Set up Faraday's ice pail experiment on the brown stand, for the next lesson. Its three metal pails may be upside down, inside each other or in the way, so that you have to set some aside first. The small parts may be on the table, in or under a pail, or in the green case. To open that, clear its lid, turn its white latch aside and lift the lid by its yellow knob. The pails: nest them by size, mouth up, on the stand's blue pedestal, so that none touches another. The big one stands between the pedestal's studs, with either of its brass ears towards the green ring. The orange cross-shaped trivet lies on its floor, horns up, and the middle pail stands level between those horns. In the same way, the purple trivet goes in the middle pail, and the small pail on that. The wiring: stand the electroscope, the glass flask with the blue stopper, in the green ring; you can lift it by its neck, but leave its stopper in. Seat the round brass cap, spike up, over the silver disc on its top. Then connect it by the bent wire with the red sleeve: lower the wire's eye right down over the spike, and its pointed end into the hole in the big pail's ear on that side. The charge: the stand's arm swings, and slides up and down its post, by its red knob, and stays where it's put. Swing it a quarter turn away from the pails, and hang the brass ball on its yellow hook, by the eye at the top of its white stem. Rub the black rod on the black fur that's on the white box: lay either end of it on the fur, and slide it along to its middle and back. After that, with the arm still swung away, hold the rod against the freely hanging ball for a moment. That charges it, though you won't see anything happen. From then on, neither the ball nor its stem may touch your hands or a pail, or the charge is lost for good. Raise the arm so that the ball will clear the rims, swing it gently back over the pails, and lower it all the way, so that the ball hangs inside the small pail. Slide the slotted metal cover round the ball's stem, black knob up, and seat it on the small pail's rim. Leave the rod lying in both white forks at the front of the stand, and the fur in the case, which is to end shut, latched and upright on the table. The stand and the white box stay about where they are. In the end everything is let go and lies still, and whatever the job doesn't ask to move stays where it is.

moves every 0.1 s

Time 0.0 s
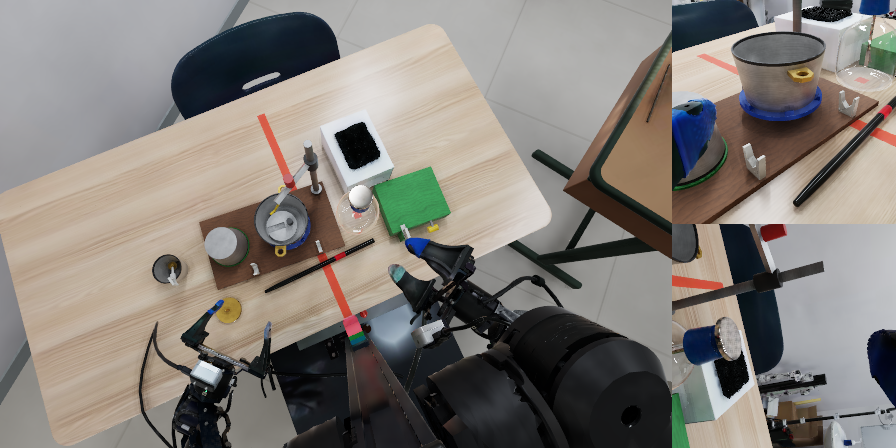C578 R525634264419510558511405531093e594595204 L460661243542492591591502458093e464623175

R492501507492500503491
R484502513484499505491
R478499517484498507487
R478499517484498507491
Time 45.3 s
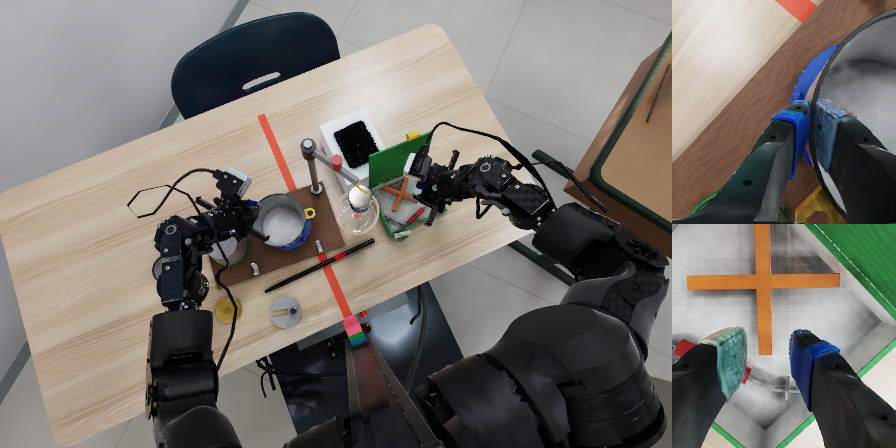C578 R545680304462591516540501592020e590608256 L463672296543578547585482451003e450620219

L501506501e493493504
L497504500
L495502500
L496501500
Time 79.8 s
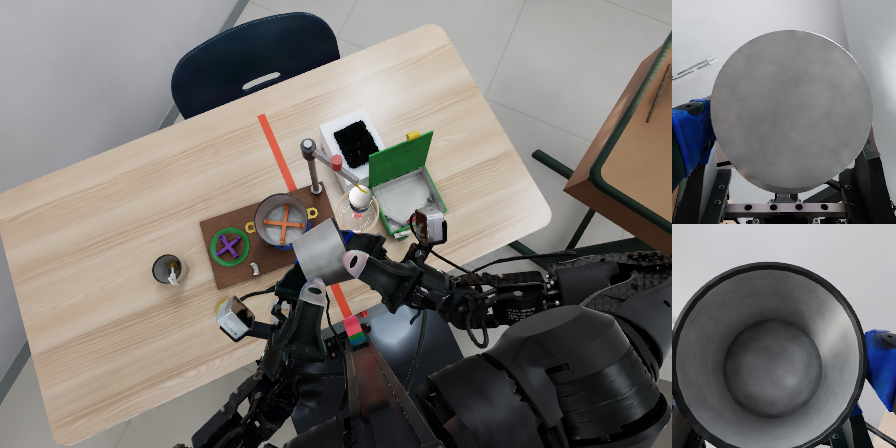C578 R501608264413467536484589543086e595604251 L494608259531459586513412454092e441610180

L488520468497500503500
L492515477497500502500
L490518491492500508478
L484521500488500513478
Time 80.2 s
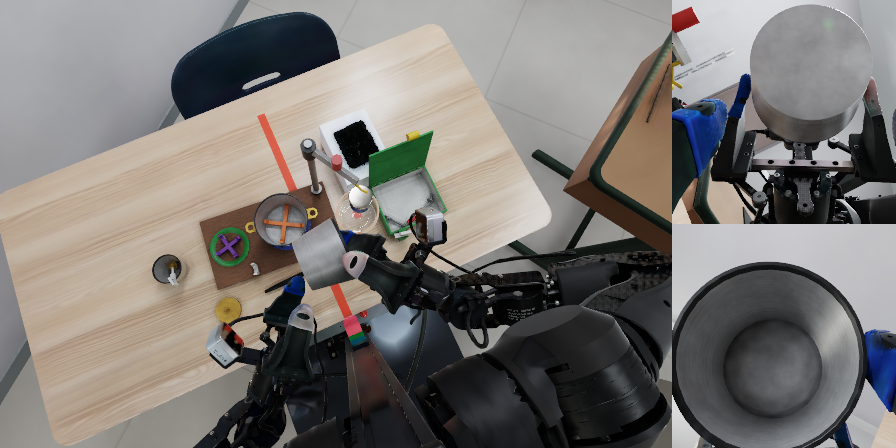C578 R501608264413467536484589543086e595604251 L489615252533468589519410461077e438603177

R496507499503500493490 L480523504486499516466
R492514499506500485490 L479520505487499516477
R491516499507499483490 L480519506488499516467
R491515499508499484490 L479519507487499517477
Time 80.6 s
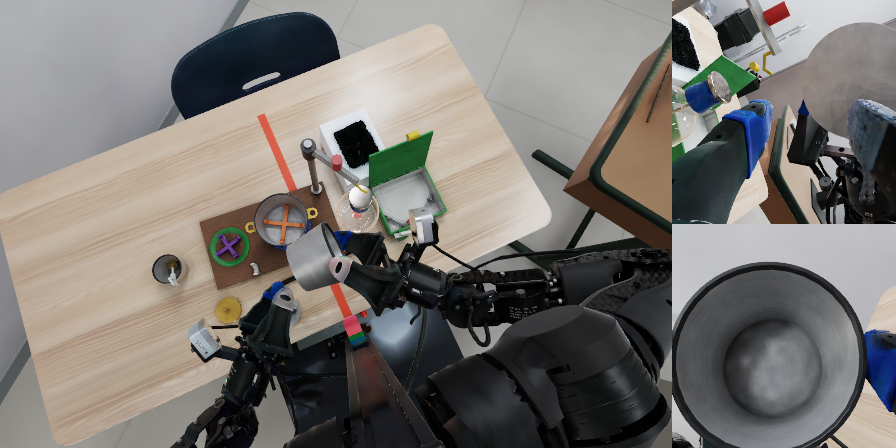C578 R499614264407482533501586550086e595603252 L481625254536495593539410480034e434593177

R491515500508500484490 L479518507487499516483
R491514499508500484490 L479517507488499516493
R491514499508499484490 L479518507488499515500
R490513499507499484490 L479517507488499515500
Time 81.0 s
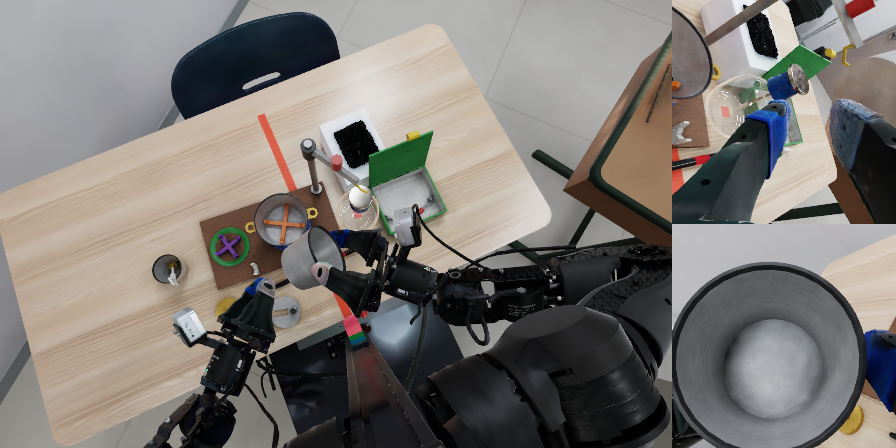C578 R495622264405503532522577560086e594604253 L473632258533518593559420495022e433588177

R490513499507500484490e495511496 L479519507487499514500
R490513499508499484490e494513495 L480524503483498511500
R491513501508500485490 L473531501479495512500e530529469
R491514501508500485490 L467532501478493513500
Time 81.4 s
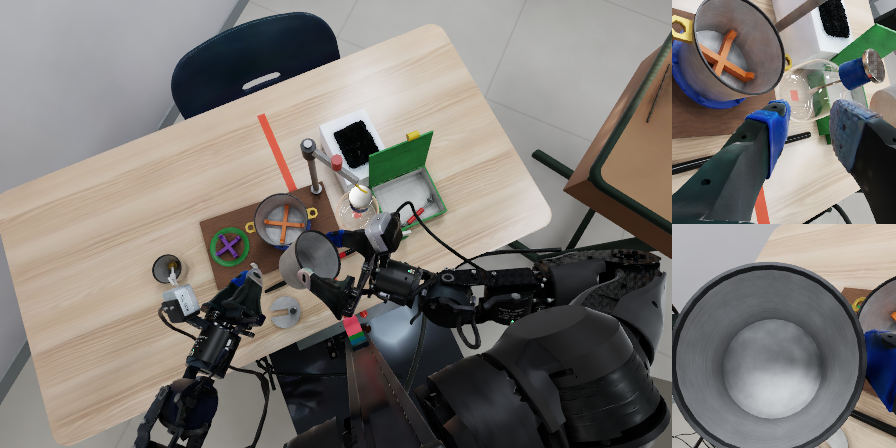C578 R492629264408523532540562568086e591609252 L465641260527544586573433512022e439595170

R489513503508500485490 L472525505483494509500
R488515503507500484490 L477522509485497509500e504522509
R487515507508500484490 L475519512485496509500e505527513
R487517509508499484490 L475518514486496507500
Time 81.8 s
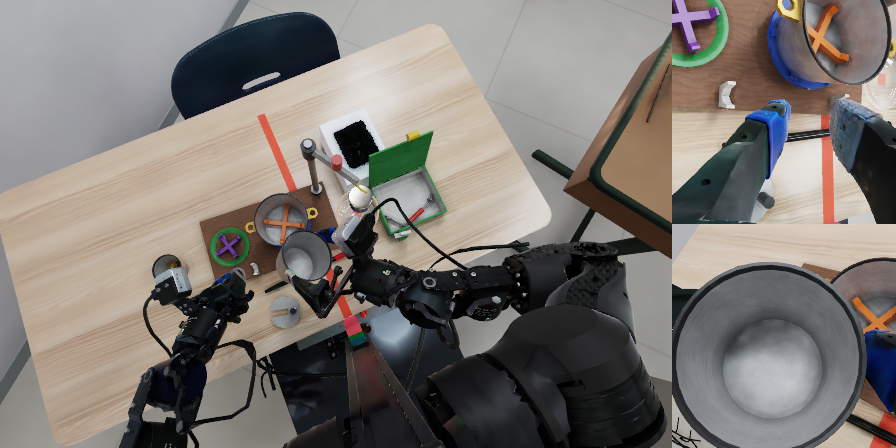C578 R488635265415539534550546573086e584614255 L457652260516567573579447531022e441602172

R485518515508500484490e473518505 L475518515486496506500
R484520519508500483490e470518504 L473519515485496506500
R483519524507501486490 L476515515487496505500e504524527
R483518528507501487490 L477513515489496505500e506523526
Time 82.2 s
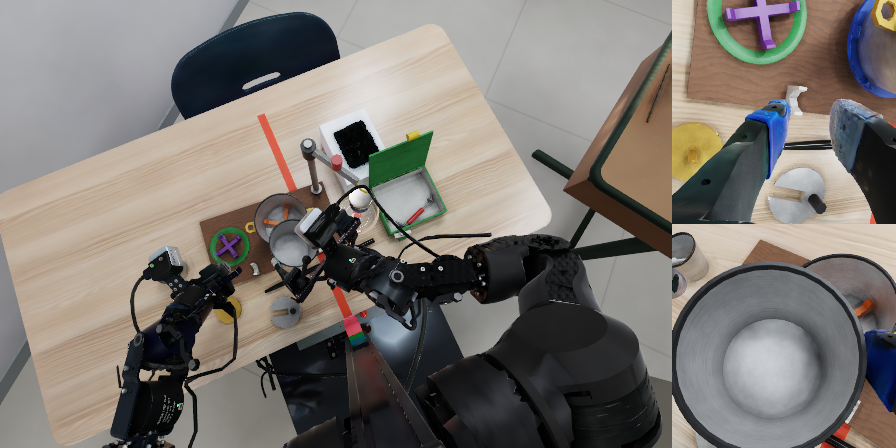C578 R481644272426556538558523578086e572620259 L445663263506585553581465547022e440610182

R485515526506501489490 L484511513492496502500
R486515525505501490490e476508501 L486512511491497502500
R485517528506501490490e474510496 L484513509489497503500
R485517529505502490490 L483512510490497503500
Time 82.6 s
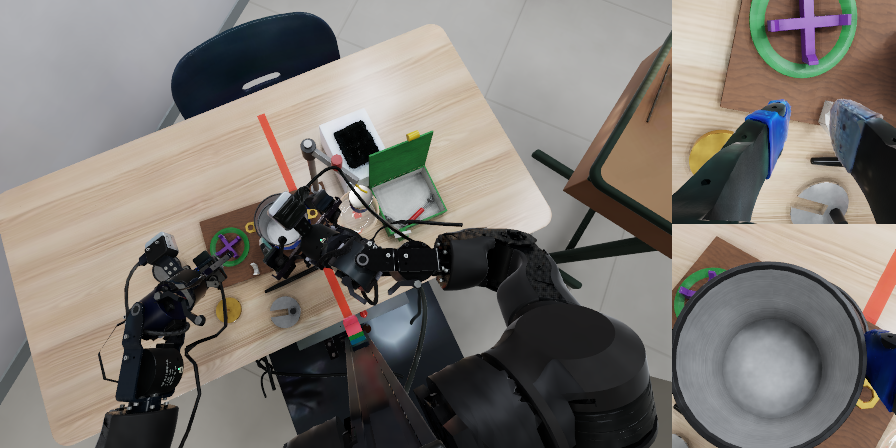C578 R474651282435563542560508580086e562623261 L439669265501592539579475556022e441614191

R491513519503501492490 L488506509495498502500
R494511513503501497490 L488507509494498503500e504507519
R496515506501500498490e493510486 L486512506490497503500e505508523
R497516505e493511483 L489512508491497502500
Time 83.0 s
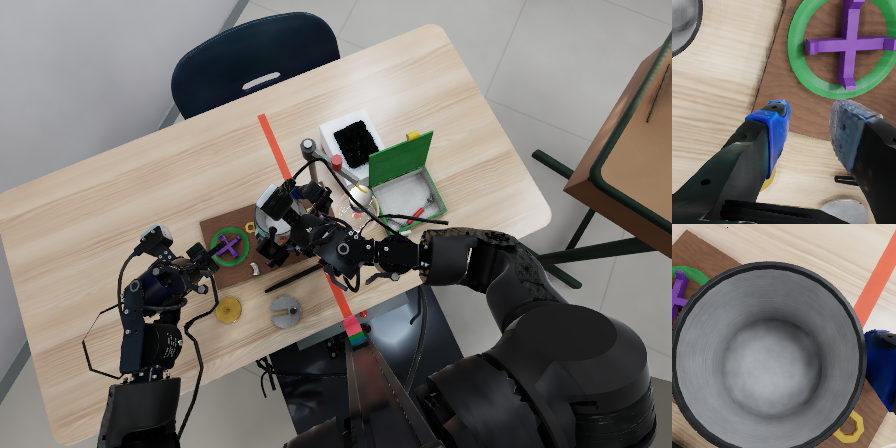C578 R472656286439565544560501580086e557624260 L434674266497596527578486561022e441616199

R499514504499502499490 L491508509494498501500
R500511504 L495503507
R500508502 L498499504
R499507501
